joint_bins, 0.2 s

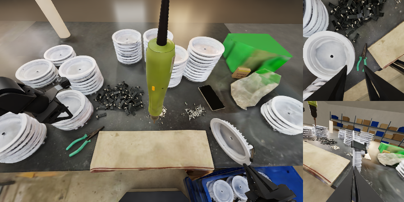R joints 25 57 13 -122 -33 -17 -10, 339 -288 113, 94 33 -1, 33 -92 21, 3. L joints 89 -56 -95 77 89 -17 -70, 524 343 159, 19 -16 -97, -62 -78 1, 41. Camera 329 35 539, 54 -2 -84, -2 -100 1

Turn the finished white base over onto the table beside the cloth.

136 128 115 128 95 133 121 0 132 129 123 128 130 128 129 106
